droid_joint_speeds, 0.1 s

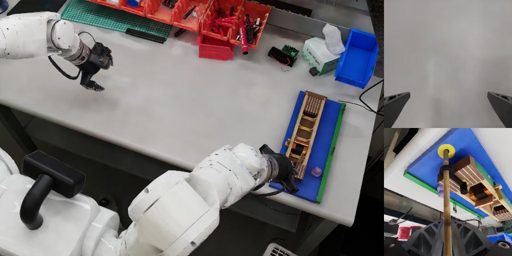R joints 82 -76 -106 -126 2 6 19, 457 -414 154, 58 -39 -71, 55 83 -1, 7. L joints -61 -66 90 -97 -80 0 -34, 505 264 86, 33 -17 -93, -94 -17 -30, 81. Camera -101 -397 1181, 45 24 -86, 48 -88 0

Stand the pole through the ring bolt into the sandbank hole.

[-0.02, 0.01, -0.01, -0.01, -0.01, 0.03, -0.01, 1.00, 0.00, 0.00, 0.00, 0.00, 0.00, 0.00, 0.00, 0.02]
